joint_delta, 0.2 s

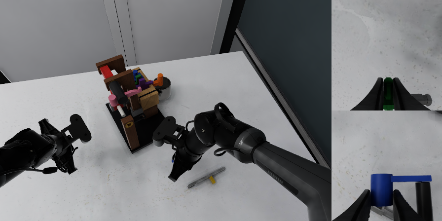R joints 22 97 -59 19 48 -36, 288 -132 99, 10 18 -98, 74 -67 -5, 21. L joints -21 104 -61 27 30 14, 399 200 82, 48 8 -88, -79 -40 -47, 10. Camera 81 -54 646, 57 -9 -81, -16 -99 0

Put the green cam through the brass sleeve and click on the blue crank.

R563473477419476693479 L518505483544422444490
